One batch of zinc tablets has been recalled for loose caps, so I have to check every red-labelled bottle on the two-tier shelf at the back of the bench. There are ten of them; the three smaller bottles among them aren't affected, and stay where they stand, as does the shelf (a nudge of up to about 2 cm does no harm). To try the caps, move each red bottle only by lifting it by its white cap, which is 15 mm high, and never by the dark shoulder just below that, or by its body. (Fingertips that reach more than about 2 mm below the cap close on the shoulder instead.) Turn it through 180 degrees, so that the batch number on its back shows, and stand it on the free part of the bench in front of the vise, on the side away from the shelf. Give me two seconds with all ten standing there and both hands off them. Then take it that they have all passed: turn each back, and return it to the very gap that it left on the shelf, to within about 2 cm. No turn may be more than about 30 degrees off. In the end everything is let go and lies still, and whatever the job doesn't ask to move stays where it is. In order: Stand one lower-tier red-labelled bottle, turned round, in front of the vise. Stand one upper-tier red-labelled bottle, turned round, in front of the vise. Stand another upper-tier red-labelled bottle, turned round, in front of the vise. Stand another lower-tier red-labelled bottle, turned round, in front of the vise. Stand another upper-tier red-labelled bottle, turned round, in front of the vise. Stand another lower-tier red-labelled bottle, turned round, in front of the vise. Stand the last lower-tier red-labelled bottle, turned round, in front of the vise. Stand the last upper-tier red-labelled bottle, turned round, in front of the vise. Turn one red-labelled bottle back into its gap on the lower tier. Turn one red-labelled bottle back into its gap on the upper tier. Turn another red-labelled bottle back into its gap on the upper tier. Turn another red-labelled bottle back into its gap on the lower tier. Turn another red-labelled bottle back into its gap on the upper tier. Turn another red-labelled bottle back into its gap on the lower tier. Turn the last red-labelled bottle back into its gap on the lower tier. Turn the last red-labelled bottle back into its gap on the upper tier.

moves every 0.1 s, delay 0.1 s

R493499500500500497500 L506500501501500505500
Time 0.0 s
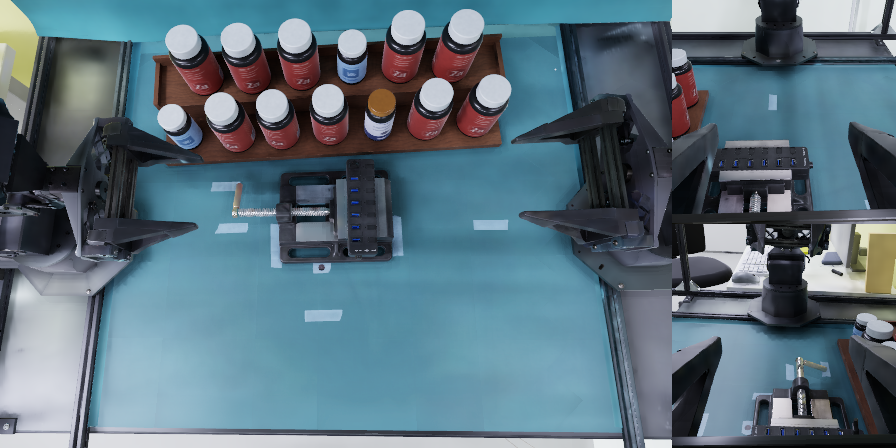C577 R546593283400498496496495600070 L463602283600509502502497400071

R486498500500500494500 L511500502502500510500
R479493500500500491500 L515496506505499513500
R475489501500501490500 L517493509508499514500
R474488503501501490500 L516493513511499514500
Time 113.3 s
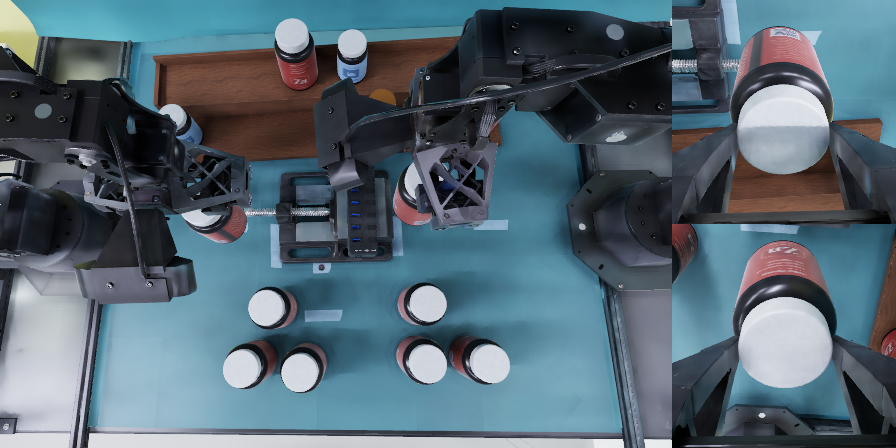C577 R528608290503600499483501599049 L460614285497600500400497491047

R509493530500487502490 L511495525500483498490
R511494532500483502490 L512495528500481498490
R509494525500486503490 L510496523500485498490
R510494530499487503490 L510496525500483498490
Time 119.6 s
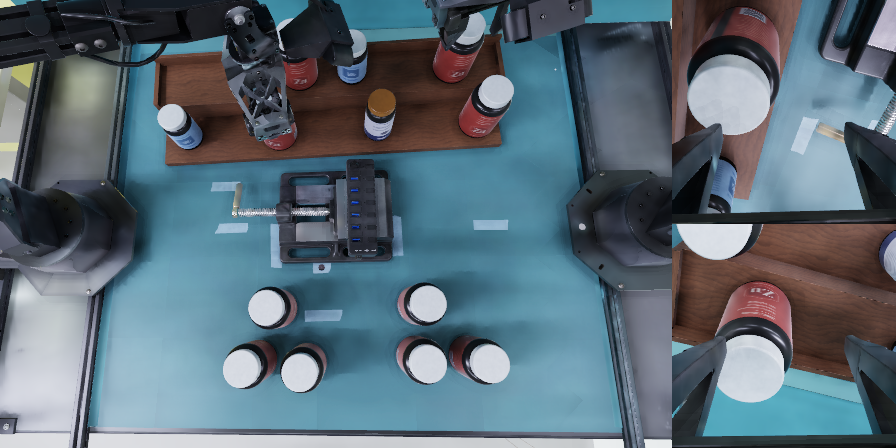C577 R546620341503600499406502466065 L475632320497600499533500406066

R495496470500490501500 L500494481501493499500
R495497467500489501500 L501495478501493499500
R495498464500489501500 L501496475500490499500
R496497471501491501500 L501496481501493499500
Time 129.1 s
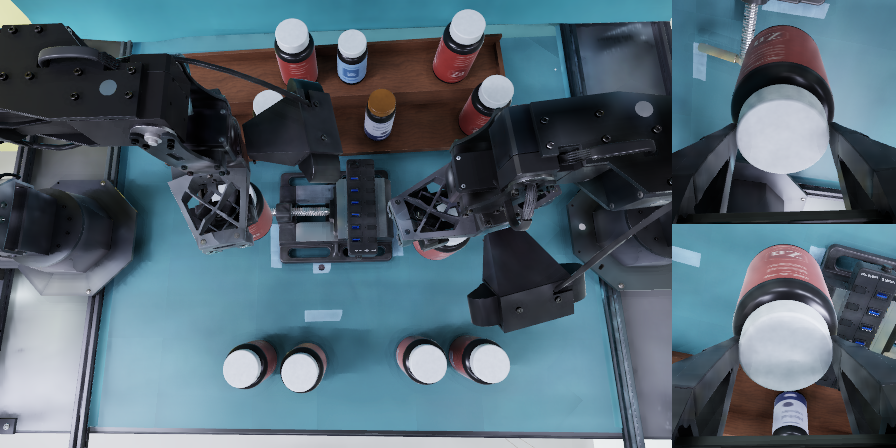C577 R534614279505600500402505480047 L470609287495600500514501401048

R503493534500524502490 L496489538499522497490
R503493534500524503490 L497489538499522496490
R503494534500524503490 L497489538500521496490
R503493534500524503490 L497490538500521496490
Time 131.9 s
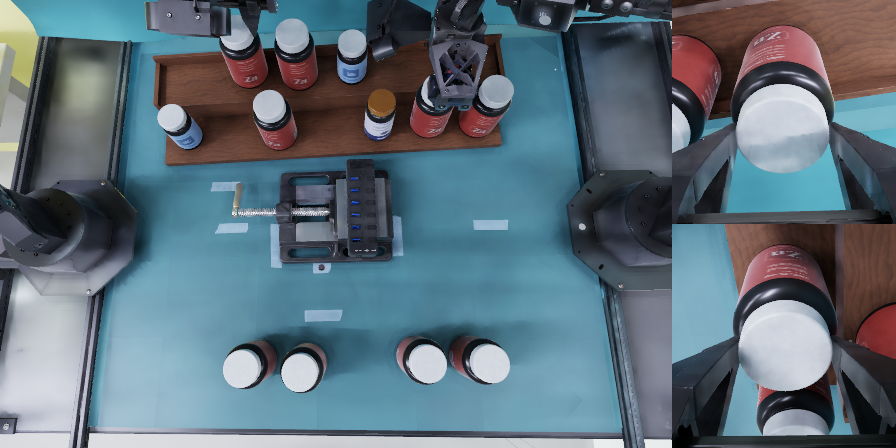C577 R539638333502600498506502600047 L463627353498600499401498510048

R499503502 L500505499
R499504501 L500505498
R498505501 L500506497
R498503501 L501503498
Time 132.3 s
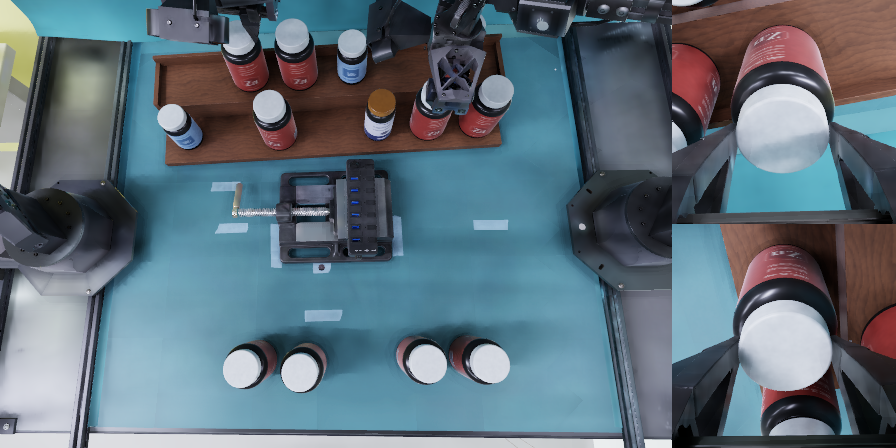C577 R540640333501600498508502600047 L463629352498600499401498512048

L501501498
R498500501 L500501498
R498500501 L500501498
R499501501 L500501498
R499501501 L500501498
R498500501 L500501498
R498500502 L500501498
R498500501500500501520 L500501498499500500519
R498500501500500501520 L500501498499500500519
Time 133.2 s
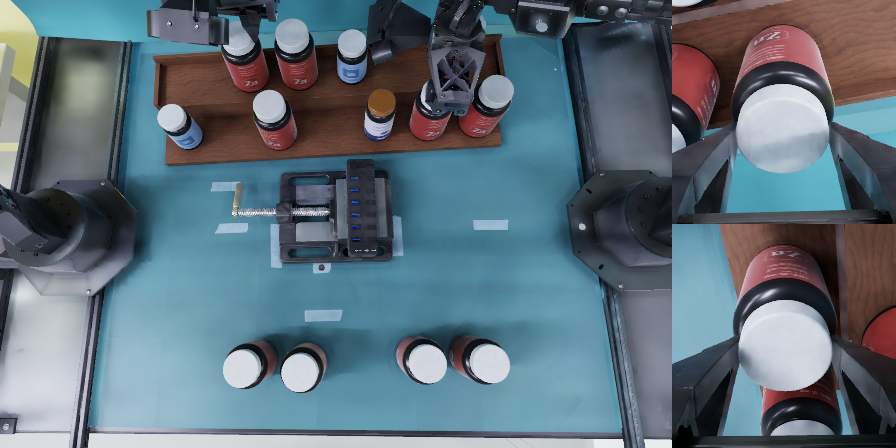C577 R540640333501600498508502600052 L463629352498600499401499512052

R499500502501500501513 L501501499499500499514
hold
hold
hold
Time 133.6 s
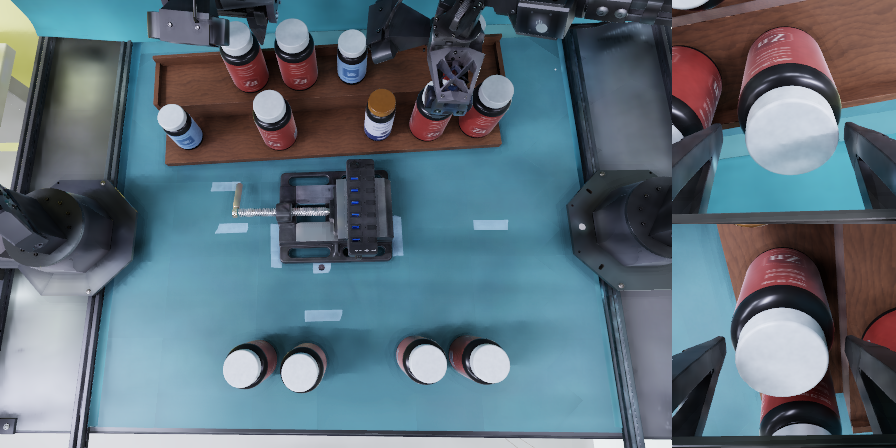C577 R539640334500600499508501600065 L463629352499600499401499512066

hold
R500490501500501500500 L500490500500502500500
R500482500500503500500 L500480499
R498475492500507501500 L501473488501506500500
R495471485501510502500 L503471476501510499500
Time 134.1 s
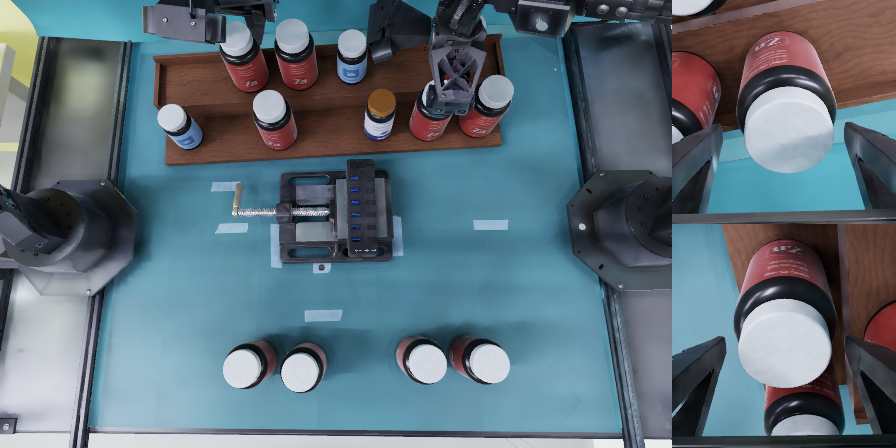C577 R541638333503600497513503599065 L462627351497600496401497515066

R493473475502510503500 L505473465502512498500
R491478469502510503500 L504480459502512498500
R493485478501505502500 L501487472501508498500
R497490477500506501500 L500491473501508498500
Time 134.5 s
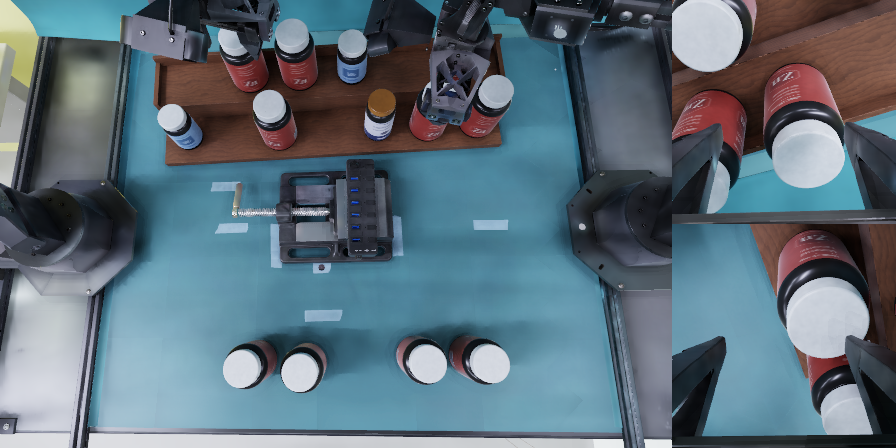C577 R538632324502600498525501597065 L464621339498600497404499529066

R498492474501509501500 L500493468501509499500
R497492478501506502500 L501494474501508499500
R497494474501505502500 L502494471501509499500
R498495473500508502500 L501495468502509498500
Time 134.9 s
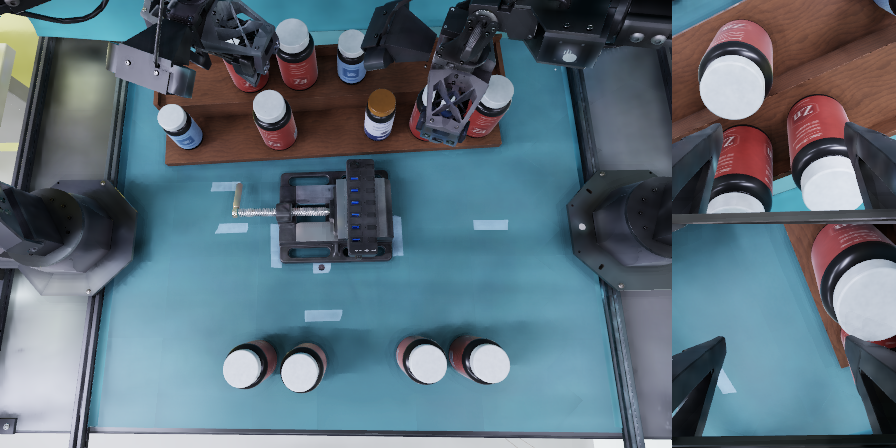C577 R538631317502600499535501594065 L464620329497600497407498537066

R498495478500506501500 L501495475502507498500
R497495476500506501500 L502495471501508499500
R498496473501509501500 L501495468501509499500
R498495478501506502500 L500496475501507499500
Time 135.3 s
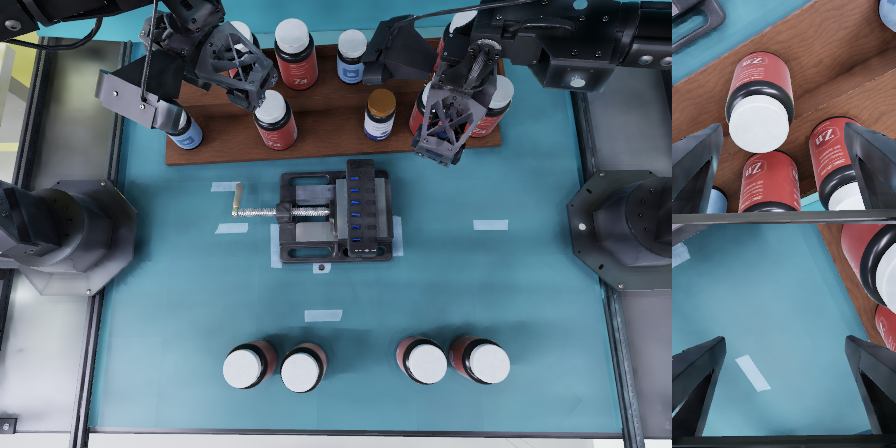C577 R537631309502600498546500589065 L464620319497600498412499547066

R497495475500505502500 L501496472501508499500
R498495473500509501500 L500497468501508499500
R498496478500506501500 L501496474501506499500
R498496475500505501500 L501496472501507499500
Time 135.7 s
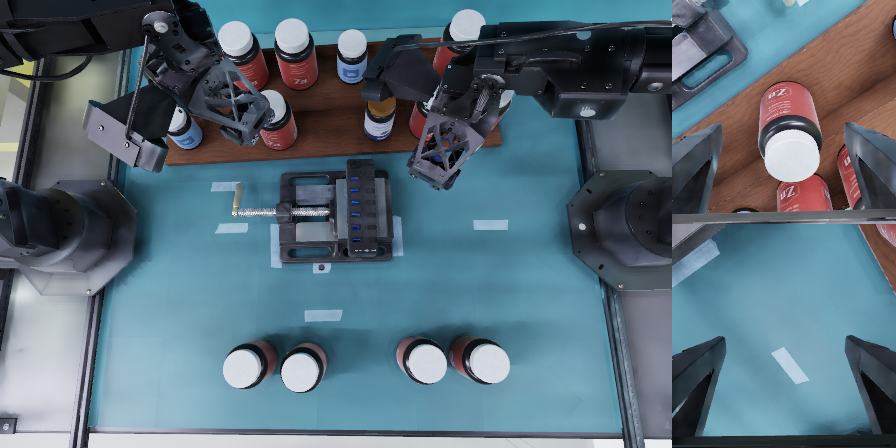C577 R536631301502600499553500585065 L465620308498600499418499557066

R498496473501508501500 L500497470500508499500
R497496466501510501500 L501497463500511499500
R497495464500510502500 L502497460500512499500
R498495465500510502500 L502497460500511499500
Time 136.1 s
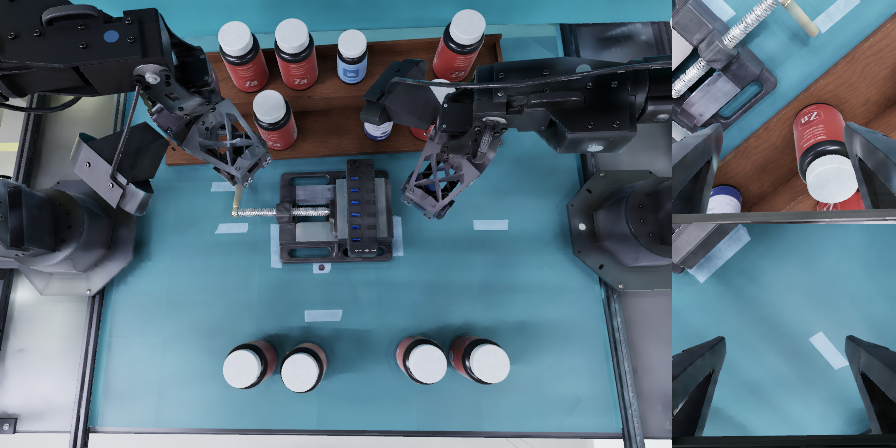C577 R535631291502600499564500577065 L465620297497600499425499567066

R498496466500510501500 L502497461500511499500
R497496465500510501500 L501497461500511499500
R497496465500510501500 L501497461500511499500
R496496465501510501500 L501497461500511499500
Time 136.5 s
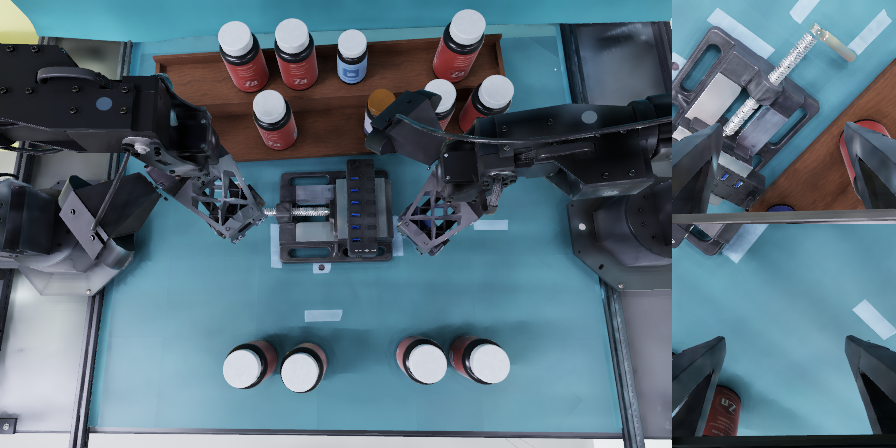C577 R535631280502600499575499566065 L466620283497600499436499577066

R494496465501510501500 L501497461500511499500
R493497465500510501500 L501498461500511499500
R493498465500510501500 L503498461500511499500
R494498465500511501500 L505498460500511499500
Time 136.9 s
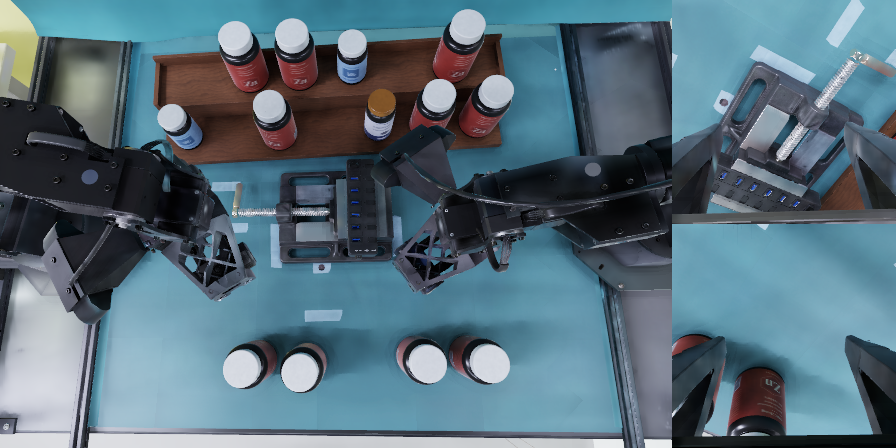C577 R534631268501600500584499555065 L465620269497600499449499586066

R494498464500510501500 L506498458500511499500
R494498464500510501500 L506500457500511499500
R494498464500510501500 L505502457500511499500
R496498476500506501500 L505501472500506499500
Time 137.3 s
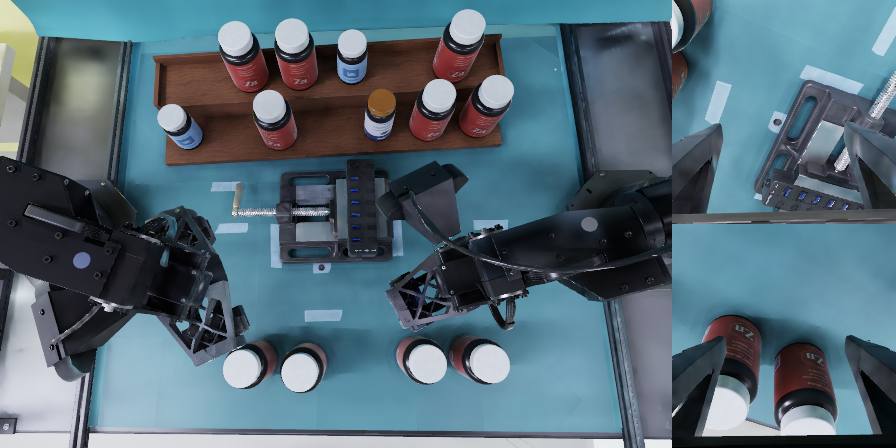C577 R533631256501600500591499541065 L466620254497600500462499592066

R496499476500506501500 L505504473500506499500
R495500473500509501500 L506507469500508499500
R496499477500506501500 L505505474500507498500
R496500474500505501500 L504509472500507498500
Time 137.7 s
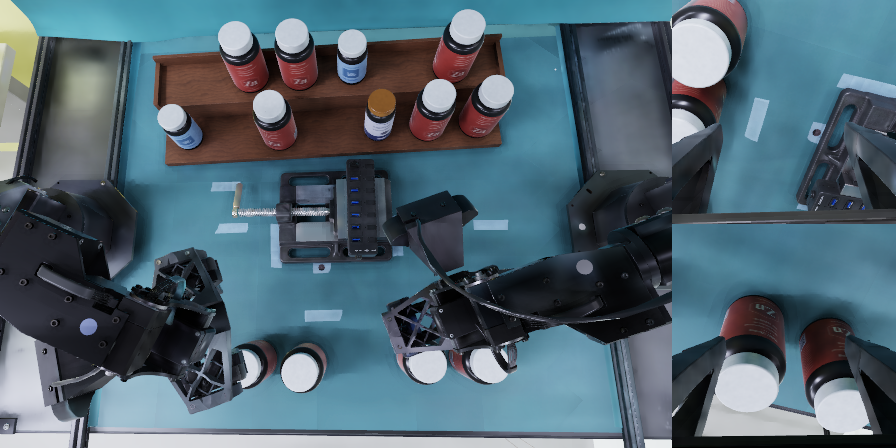C577 R532632248501600500594499533065 L466623245497600500471499596066

R495501474500508501500 L506513472500508499500
R496501478500506501500 L505510477500506499500
R497502479500504501500 L504512480500506499500
R496502481500505501500 L504514483499506499500
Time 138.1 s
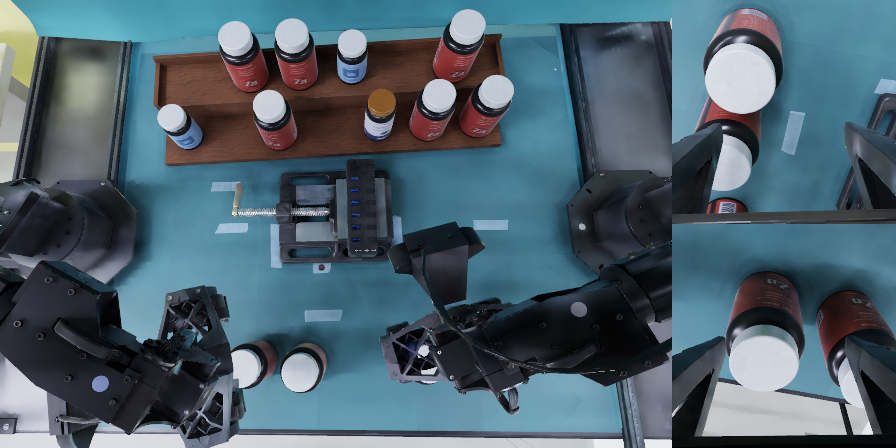C577 R532633242502600501597498524065 L466628237497600501478498598066

R495502481500505501500 L505514484499506499500
R496502483500504501500 L503513487500506499500
R497503486500503502500 L501512491500505499500
R497503489500502502500 L500512494500504500500
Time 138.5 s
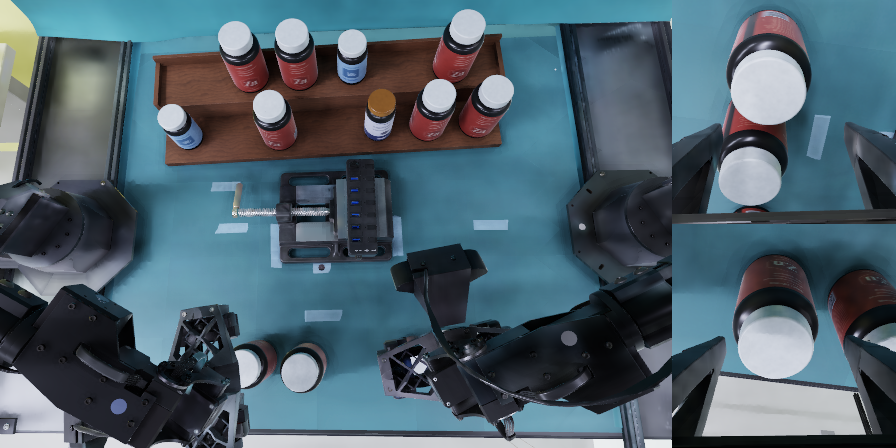C577 R531636237502600501598498518065 L467632233498600500485500599066

R497502491500502502500 L500511496
R498502492 L500510497501502500500
R497502493500501501500 L500509497500502500500
R497502493500502501500 L500509497500503500500
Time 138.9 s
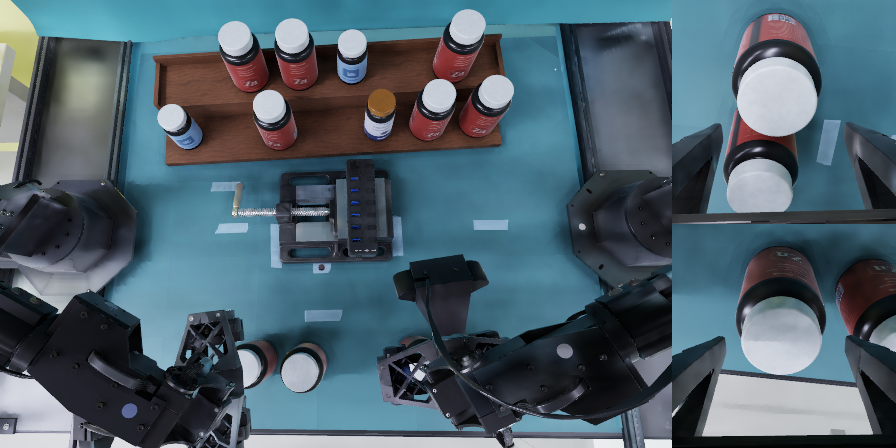C577 R531638235501600501599499515065 L467636232498600500487500599066

R498502493 L500508498
R498499494 L499505498
R498497495 L499503498
R498496496 L499502499
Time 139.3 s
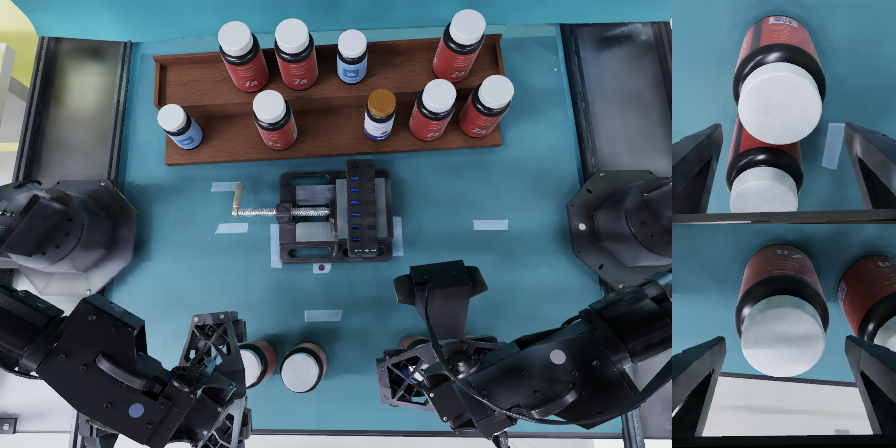C577 R531639234502600501599498514065 L468637232498600500489500599066

R498496496 L499501499
R498496496
R499498497
R499499498
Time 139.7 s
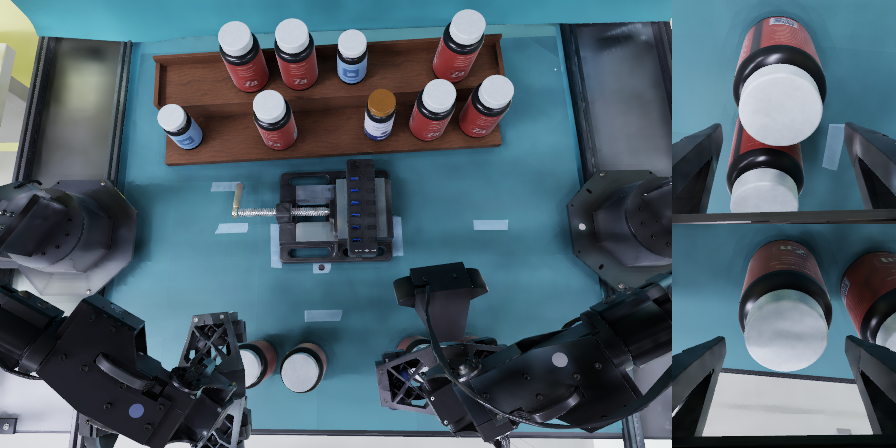C577 R530638233501600501599499514065 L467637232498600500489500599066

hold
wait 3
R500504500 L500504499
R501508500 L500509499
R502510500 L500510499
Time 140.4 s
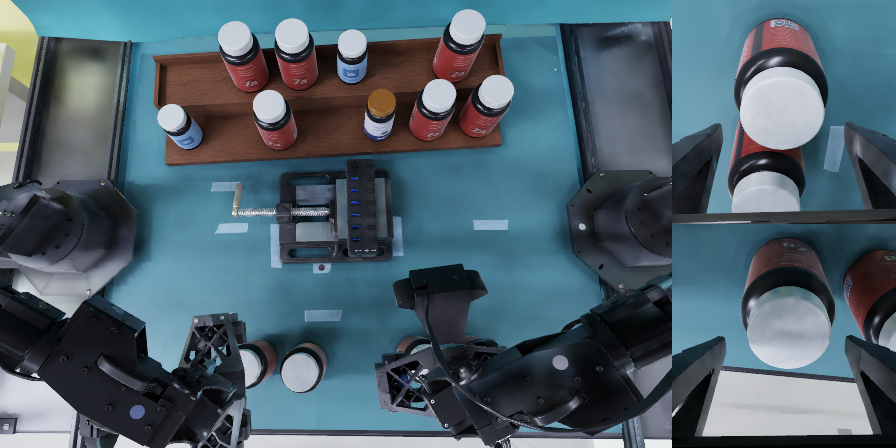C577 R530638233500600500599500514065 L467639232498600500490500599066

R503512501 L500509500
R505513501 L500508500
R505513501 L500508500
R505512502 L500508500
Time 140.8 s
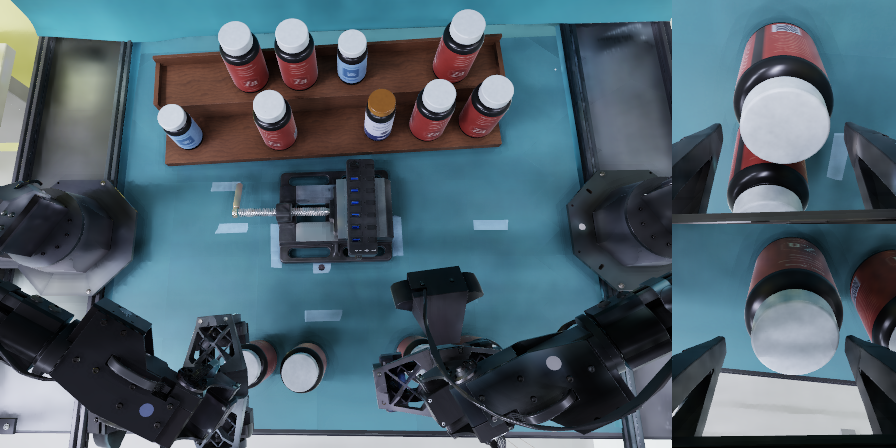C577 R530641232499600500599501514065 L467642231498600500490500599066

R504509501 L499505500
R504506502
R505505502
R504505502
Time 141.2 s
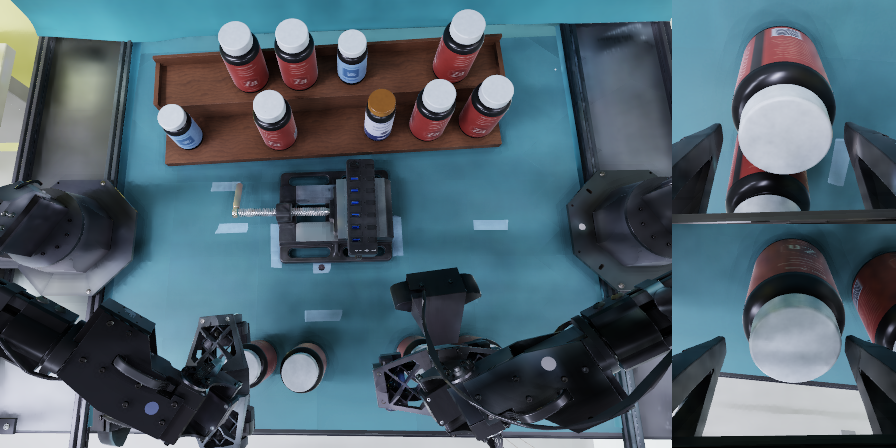C577 R530642232499600500599501514065 L467643231498600500490500599066

R504504502
R504504502
R503503502
R502502501
R502501501
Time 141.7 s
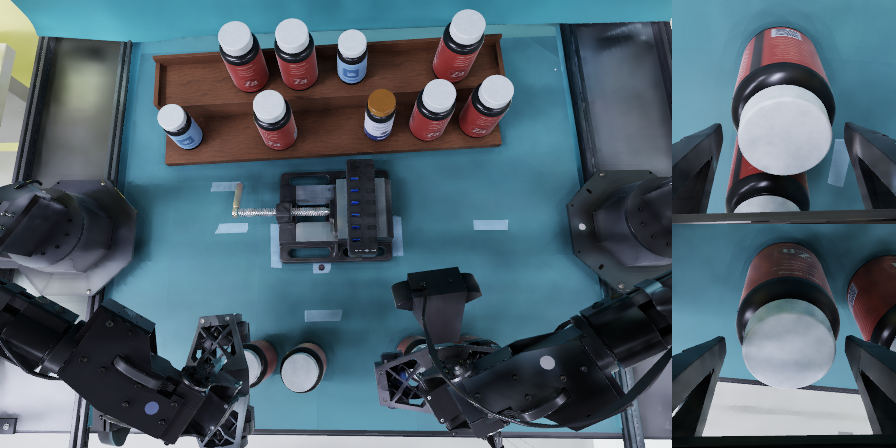C577 R531643233500600501599500514065 L467643232498600500490499599066

hold
hold
hold
hold
R500499499500500500469 L500500500500500500469
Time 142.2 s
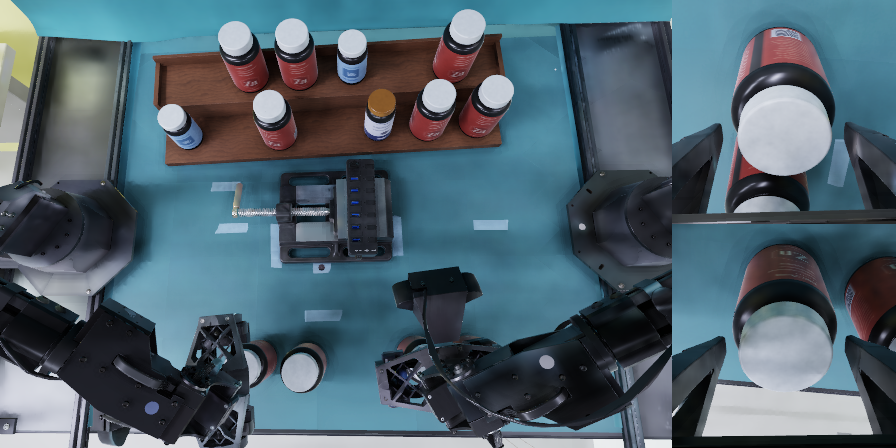C577 R531644233501600501599499514065 L467643232498600500490499599066

R500500500500500500469 L501499500500500500469
R500500500500500500482 L500500500500500500481
R500500500500500500489 L500500500500500500489
R500499499500500500489 L501499500500500500489
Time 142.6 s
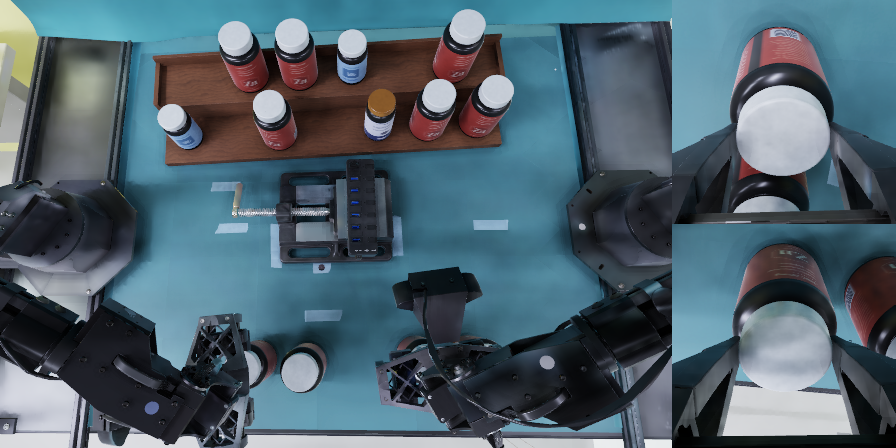C577 R531644233501600501599499514047 L467643232498600500490499599047

R500500500500500500489 L501499500500500500489
R500493499 L500493500
R499487500 L501487500
R499472501500491501490 L501475501500491499490
R496460502499483502490 L503464502499483498490
R495451508498478503490 L502457507499478497490
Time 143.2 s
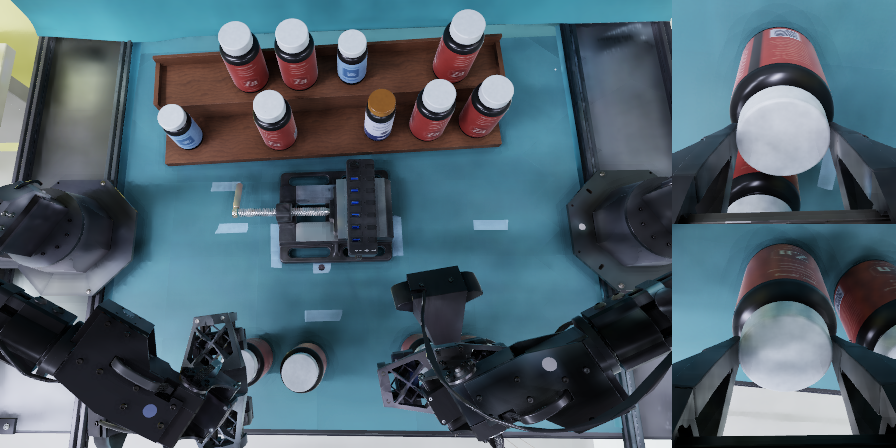C577 R532639234503600503597496524047 L466639232495600502480497598047

R494449514497478503490 L502455511498478497490
R494451521498478503490 L502458518498477497490
R493454528498479503490 L502461523499476497490
R493457532498479503490 L501463526499475496490
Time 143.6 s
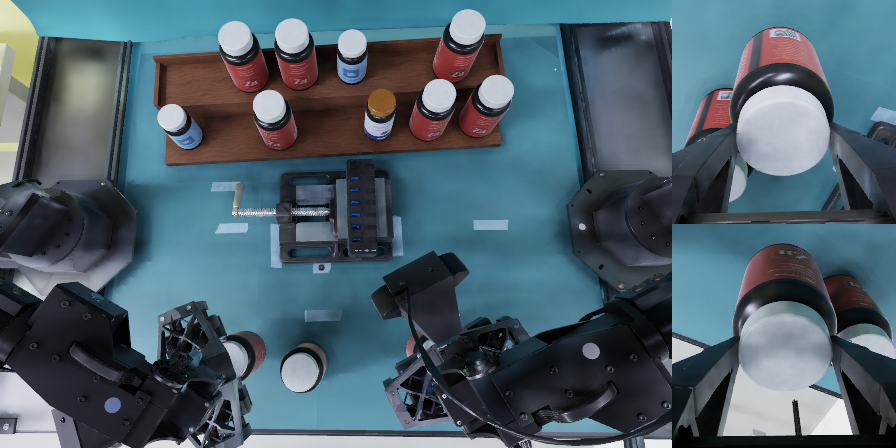C577 R532626238503600502585496553047 L465628238495600502453496588047

R493460535498479503490 L500466528499476496490
R493464538498479503490 L500470531498476497490
R494466539498479503490 L500473533499476497490
R494470541498479504490 L499477534499475497490
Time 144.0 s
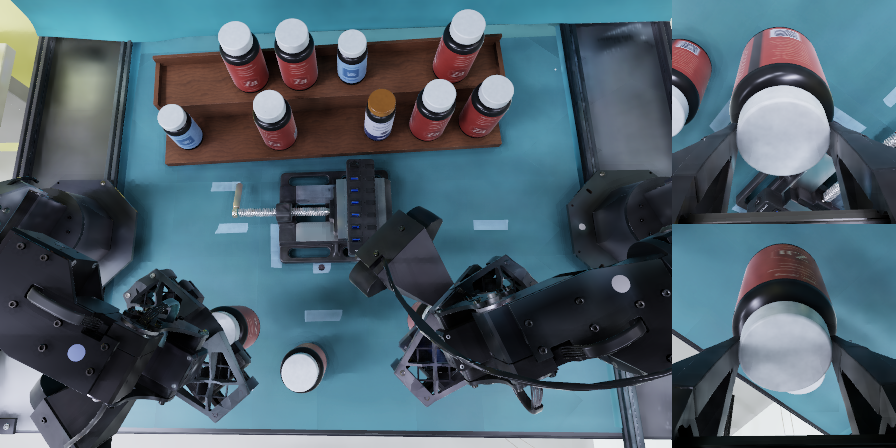C577 R531617250504600501565496576047 L465620248496600501429496571047

R495471542498479504490 L497480535499476497490
R495474543498479504490 L495485537499476498490
R495477543499479503490 L495488537500476499490
R495480544499479503490 L495490537500475499490
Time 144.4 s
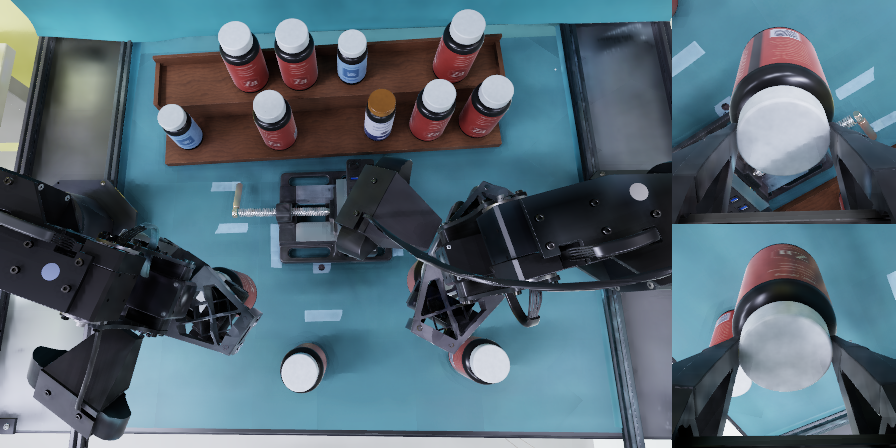C577 R531611264504600500540498592047 L464615260497600501412497547047

R495482545499479503490 L495492537499475499490
R495484545499480504490 L495495538499476499490
R495486545499480504490 L495496538500476498490
R496488545499479504490 L494497538500476498490
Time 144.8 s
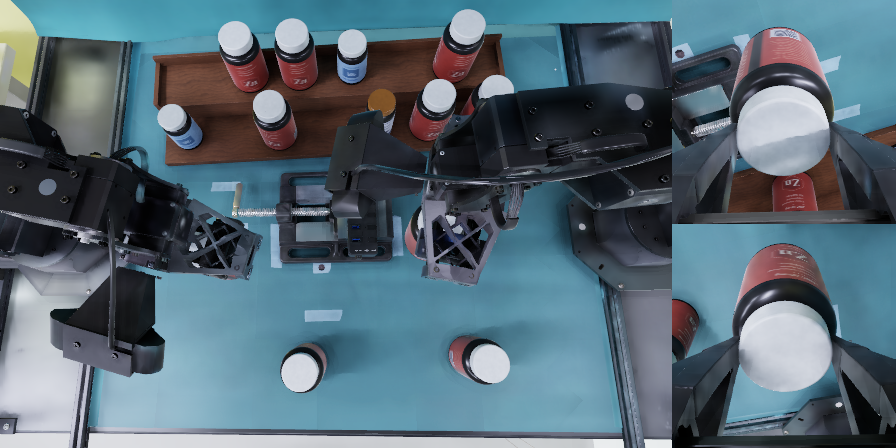C577 R530609279504600500512500599047 L462614273497600500402497519047

R496489546499479504490 L495496537500475498490
R496489546499479504490 L495497537500475499490
R496489546499479504490 L495497537500476499490
R496491545499479503490 L495497537500476499490
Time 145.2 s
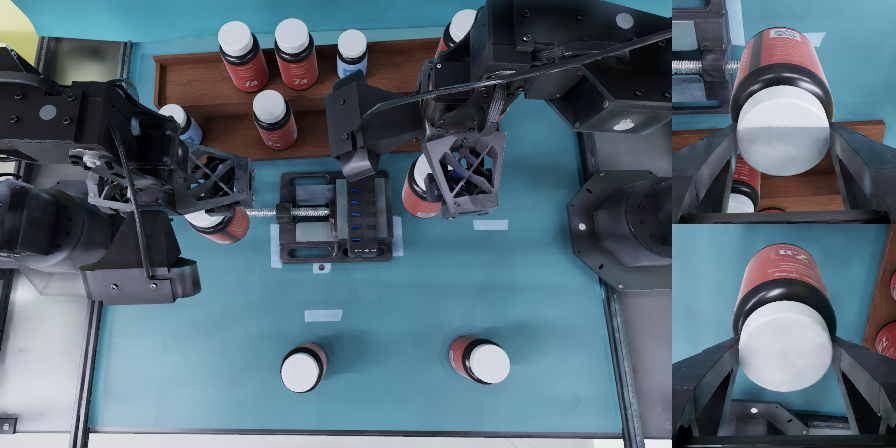C577 R530608294503600499482502598047 L460614285497600500401497489047

R495492545499479503490 L495497537500475499490
R495495545500479502490 L494498537500475499490
R495496545500479502490 L494497537500476498490
R495496546500479502490 L495498537500476499490
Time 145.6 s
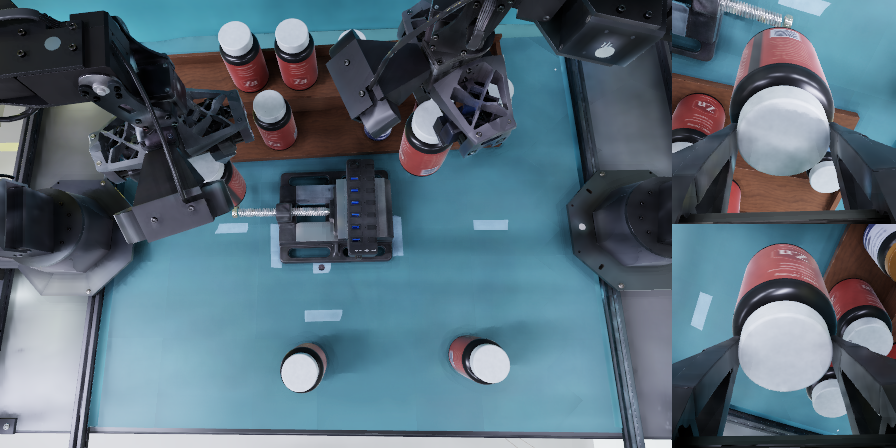C577 R529607309503600499454502589047 L458614298497600499408497460047

R496496547499479501490 L495497537500475499490
R496497546499479501490 L497497537500475499490
R496497546499479502490 L498498538500476499490
R496496546500479502490 L499498539501476498490
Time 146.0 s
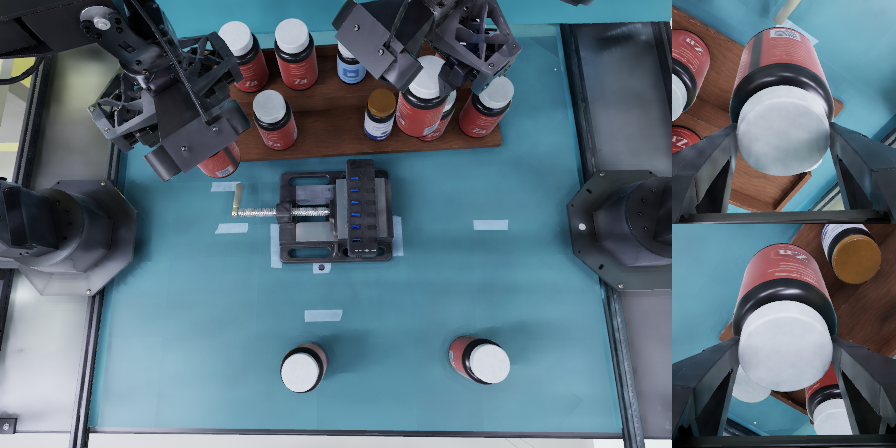C577 R528607324503600499430503571047 L456614310497600499424497435047

R496496546500479502490 L499498539501475498490
R497496546500479502490 L499501538501475498490
R498495546500479502490 L499506538500476499490
R499500546500479502490 L499514533500476499490
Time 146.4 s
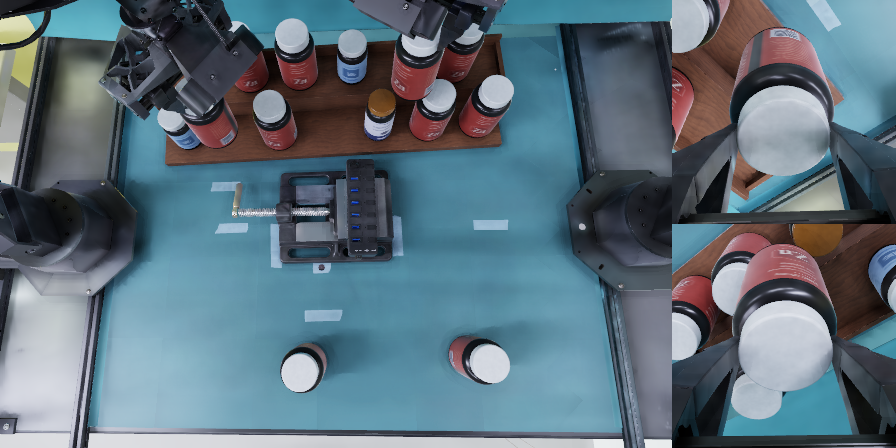C577 R527608339503600499412503547047 L454615323497600499447497416047

R499504546500479502490 L500520529501476498490
R499502533500487502490 L501516518501484498490
R500510527500487502490 L500522510500484500490
R499519525500482502490 L500528506500481500490
